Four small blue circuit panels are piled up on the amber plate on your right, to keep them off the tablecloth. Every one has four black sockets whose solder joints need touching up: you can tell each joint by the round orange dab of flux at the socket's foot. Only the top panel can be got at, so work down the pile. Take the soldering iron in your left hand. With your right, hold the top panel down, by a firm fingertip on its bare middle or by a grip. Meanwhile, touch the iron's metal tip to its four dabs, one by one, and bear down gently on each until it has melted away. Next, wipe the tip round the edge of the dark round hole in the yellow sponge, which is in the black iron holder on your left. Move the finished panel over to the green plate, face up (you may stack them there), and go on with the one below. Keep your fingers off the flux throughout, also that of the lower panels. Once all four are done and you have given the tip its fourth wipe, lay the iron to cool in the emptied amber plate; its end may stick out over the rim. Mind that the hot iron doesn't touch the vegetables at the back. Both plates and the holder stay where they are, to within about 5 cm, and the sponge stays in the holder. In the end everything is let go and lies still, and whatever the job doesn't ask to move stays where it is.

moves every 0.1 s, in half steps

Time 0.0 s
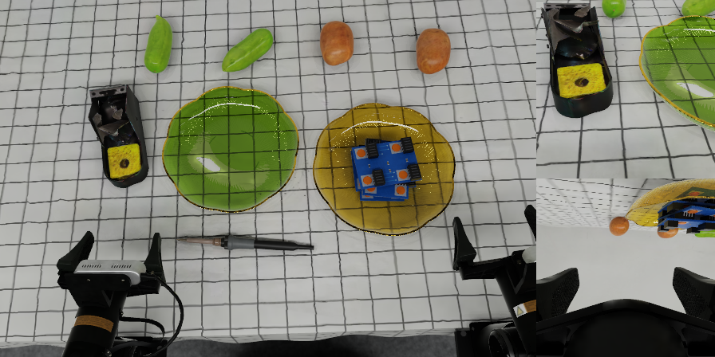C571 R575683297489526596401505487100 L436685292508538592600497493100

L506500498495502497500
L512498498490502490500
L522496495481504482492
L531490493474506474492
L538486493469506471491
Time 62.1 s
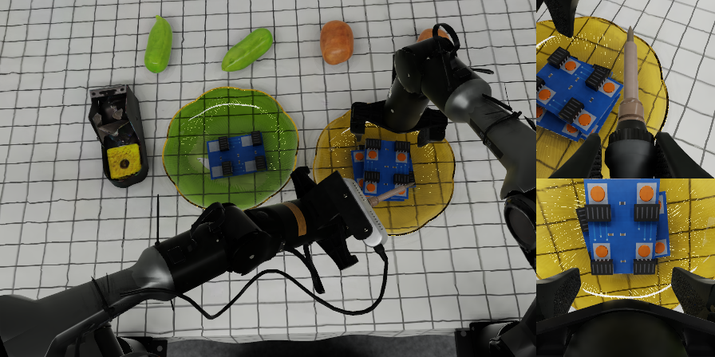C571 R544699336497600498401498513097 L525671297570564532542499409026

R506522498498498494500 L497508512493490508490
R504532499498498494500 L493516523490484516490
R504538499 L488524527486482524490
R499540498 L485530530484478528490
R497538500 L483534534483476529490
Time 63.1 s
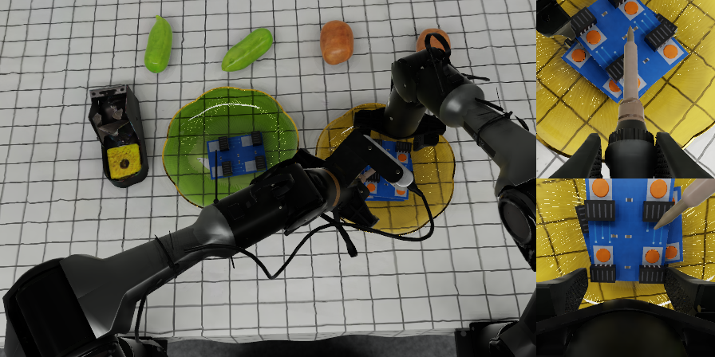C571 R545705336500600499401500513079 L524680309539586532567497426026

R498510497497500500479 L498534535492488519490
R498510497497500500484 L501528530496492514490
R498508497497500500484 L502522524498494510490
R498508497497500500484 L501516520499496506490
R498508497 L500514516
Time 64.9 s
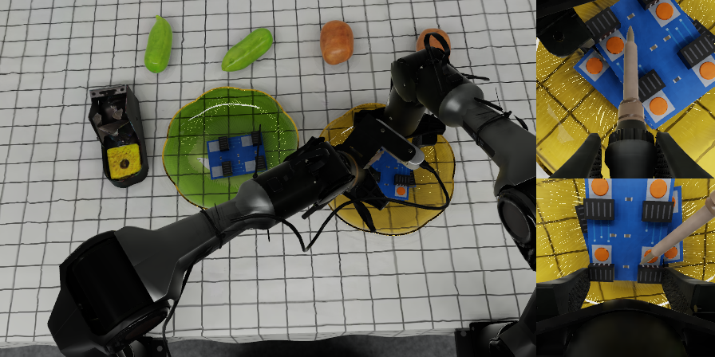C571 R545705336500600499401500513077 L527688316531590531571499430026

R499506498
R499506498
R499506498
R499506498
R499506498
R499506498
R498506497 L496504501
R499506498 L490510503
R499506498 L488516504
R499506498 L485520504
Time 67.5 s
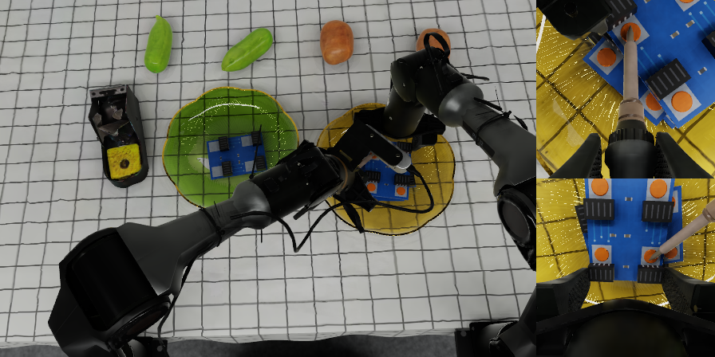C571 R545705336500600499401500513077 L525694318531590532571500429026

R499506498 L499506496
R499506498 L499504498
R499506498
R499506498
R499506498
R499506498
R499506498
R499506498 L502486499
R499506498 L504470499
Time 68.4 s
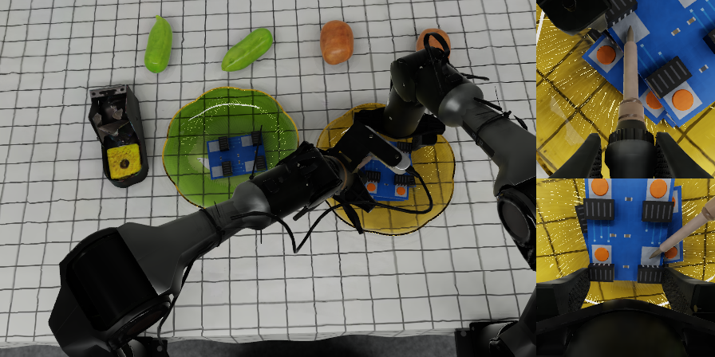C571 R545705336500600499401500513077 L524695318531590531571500430026

R499506498 L529464495
R499506498 L551460493
R499506498 L548470492
R499506498 L547484491
R499506498 L541492493
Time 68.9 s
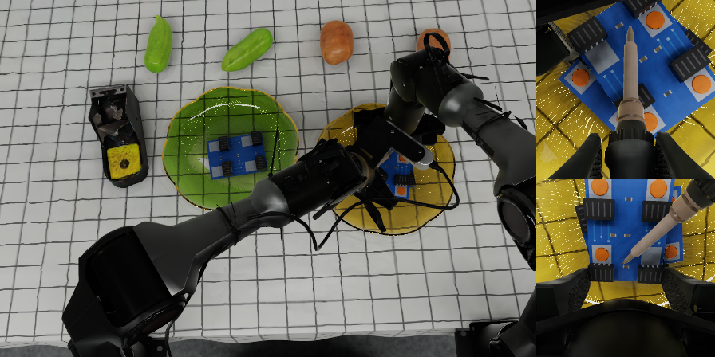C571 R545705336500600499401500513077 L532691317531590531572499430026

R499506498 L540492496
R499506498 L530490496
R499506498 L520494499
R499506498 L513500500
R499506498 L508506501
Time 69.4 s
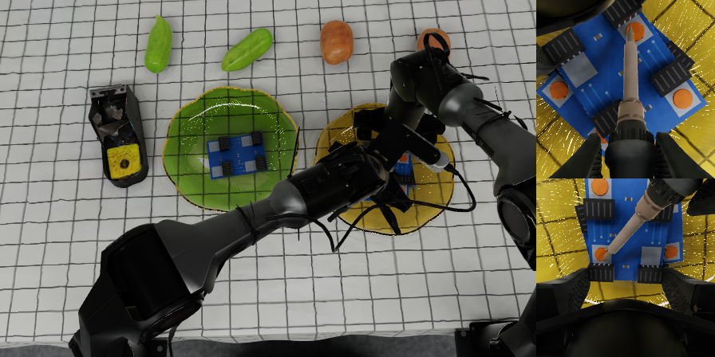C571 R545705336500600499401501513077 L536693316530590530572499431026

R499506498 L507506502
R498506497 L507504502
R500506497 L506504501
R499506498 L504504499
R499506498 L502504499
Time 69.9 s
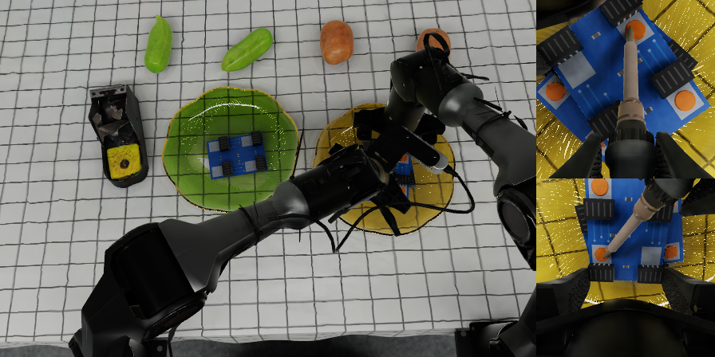C571 R545705336500600499401501513077 L537694316530590531572499431026

R499506498 L503502498
R499506498 L503504498
R499506498 L503502498
R499506498 L502500499
R499506498
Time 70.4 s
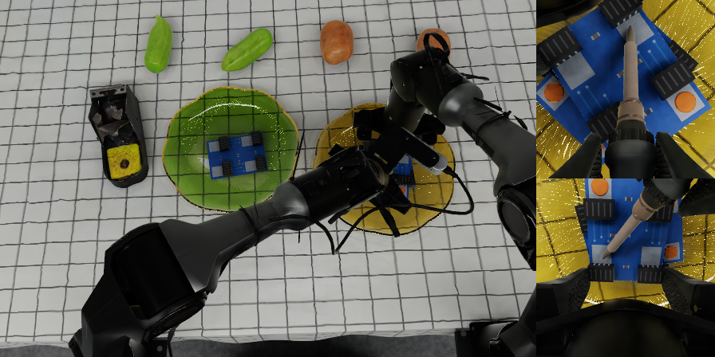C571 R545705336500600499401501513077 L537695316531590531572499431026

R499506498
R498506497
R500506497
R500506497
R499506498
R498506497
R499506498
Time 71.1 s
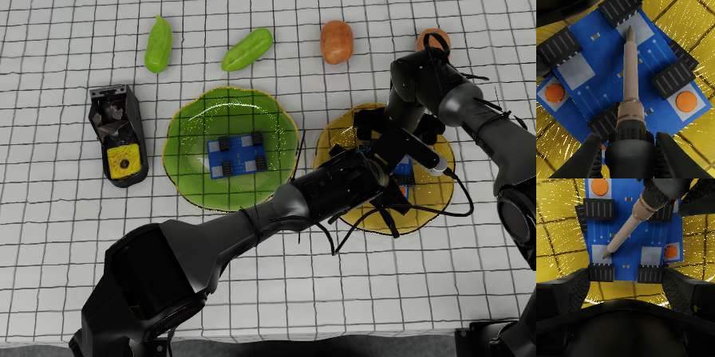C571 R545705336500600499401501513077 L537695316531590532572500430026

R499506498
R500506497
R499506498
R499506498 L500486497
R500506497 L501472494
R499506498 L498460478
R499506498 L494450464
R499506498 L492454448
R499506498 L487466442
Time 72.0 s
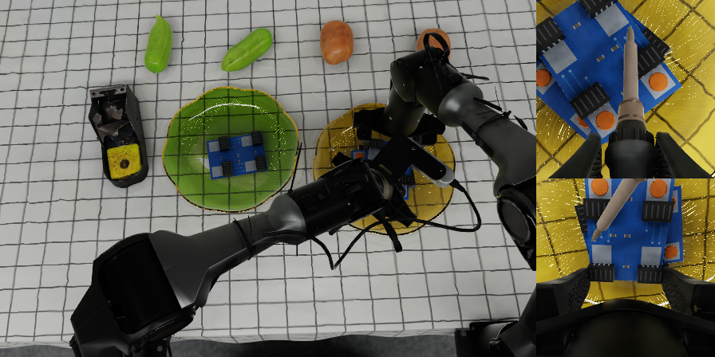C571 R545705336500600499401501513077 L537690309531590531570500429026

R500506497 L486484457
R500506497 L488492466
R499506498 L492494471
R499506498 L495492481
R500506497 L498498488
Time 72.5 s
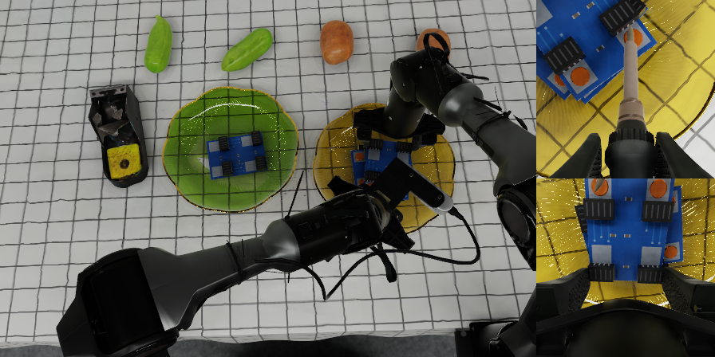C571 R545705336500600499401501513077 L535691301529591531571501429026

R500506497 L499504498
R498506497 L500504503
R499506498 L501504504
R500506497 L502502506
R500506497 L502502506
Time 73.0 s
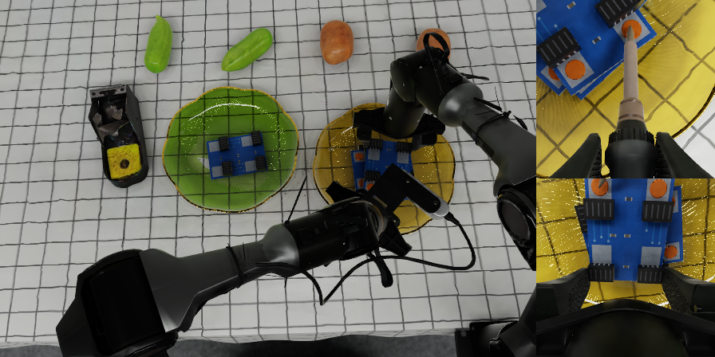C571 R545705336500600499401501513077 L534694300530590531571501429026

R499506498 L502502506
R499506498 L501502504
R499506498 L501502504
R500506497 L501502504
R499506498 L501502504
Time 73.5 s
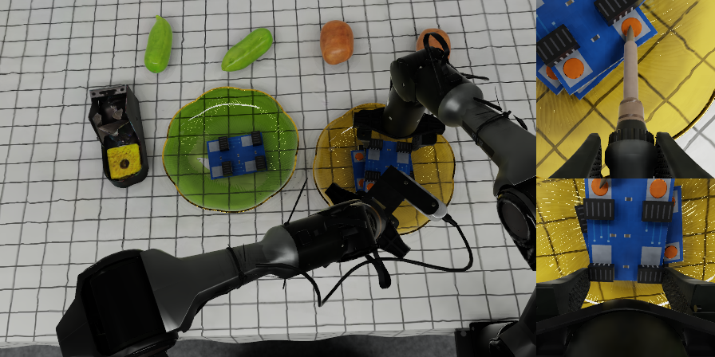C571 R545705336500600499401501513076 L534695300530590531571501430026

R499506498 L501502504
R499506498 L501502504
R500506497 L501500504
R500506497 L501500504
R500506497 L501500504
R499506496 L501500504
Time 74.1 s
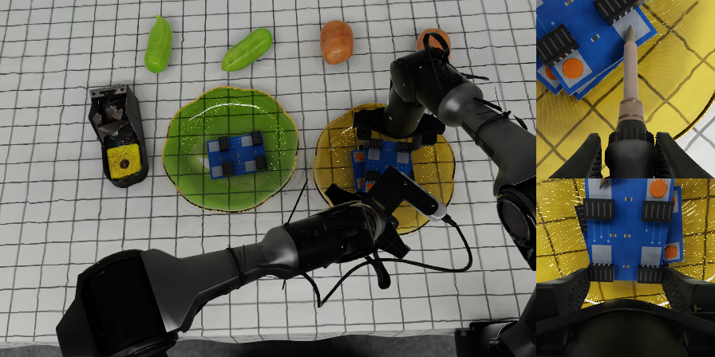C571 R545705336500600499401501512076 L534695300531590532571500430026

R499506498
R499506498
R500506497
R500506497
R498506497
R499506498
R500506497
R500506497
R500506497 L497488502
R499506496 L496476501
R500506497 L471470505
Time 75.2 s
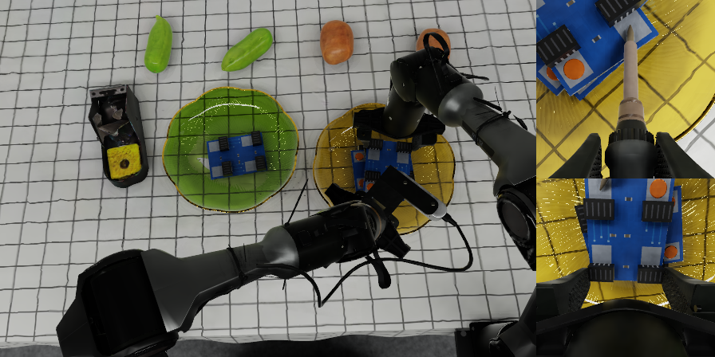C571 R545705336500600499401501512076 L534695300530590532571501430026

R500506497 L452466508
R499506498 L454470506
R500506497 L451482506
R500506497 L455492505
R500506497 L457496504
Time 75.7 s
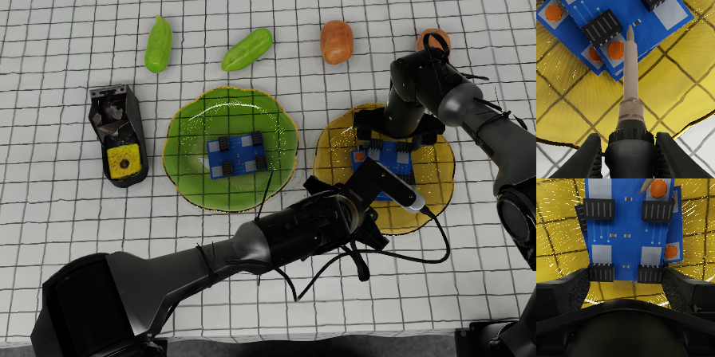C571 R545705336500600499401501512076 L525691302529590532572502430026

R499506498 L474492503
R500506497 L484496500
R500506497 L492502499
R499506496 L495506497
R500506497 L498508497
